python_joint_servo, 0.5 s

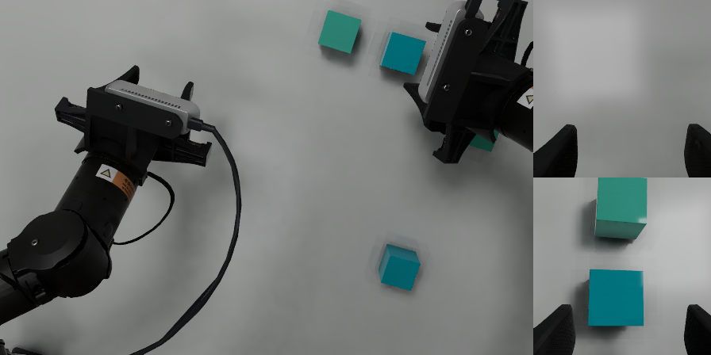R joints 10 100 -122 29 66 -90, 451 -137 442, 60 57 -56, 71 -6 70, 59. L joints -47 76 -69 69 49 -72, 368 143 406, 95 -2 -32, -4 -100 -7, 58. Camera 118 -44 930, 32 8 -95, 24 -97 0
right.servo_j([0.171, 1.754, -2.125, 0.508, 1.156, -1.579])
right.gripper.move(0.059)
left.servo_j([-0.824, 1.327, -1.208, 1.213, 0.863, -1.259])
left.gripper.move(0.058)

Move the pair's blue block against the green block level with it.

right.servo_j([0.208, 1.896, -2.221, 0.459, 1.175, -1.489])
right.gripper.move(0.060)
